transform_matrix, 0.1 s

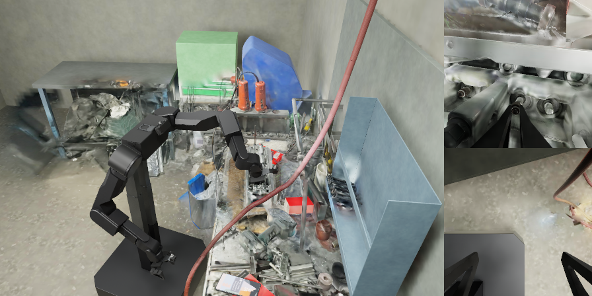R 314 -269 -327, 44 0 -90, 0 -100 0, 99. L 686 70 119, 11 26 -96, 40 -90 -19, 9. Base. Camera 983 -1187 1214, -30 77 -56, 93 37 0
right matrix: 0.898 0.001 0.440 0.314 0.001 -1.000 0.001 -0.269 0.440 0.000 -0.898 -0.327; gripper: 0.099
left matrix: 0.910 0.400 0.114 0.686 0.362 -0.897 0.255 0.070 0.204 -0.191 -0.960 0.119; gripper: 0.009
base: 0.000 0.000 0.000

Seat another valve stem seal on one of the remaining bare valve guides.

right matrix: 0.897 0.002 0.441 0.314 0.002 -1.000 0.001 -0.269 0.441 0.000 -0.897 -0.327
left matrix: 0.910 0.399 0.114 0.686 0.361 -0.897 0.255 0.070 0.204 -0.191 -0.960 0.115; gripper: 0.006
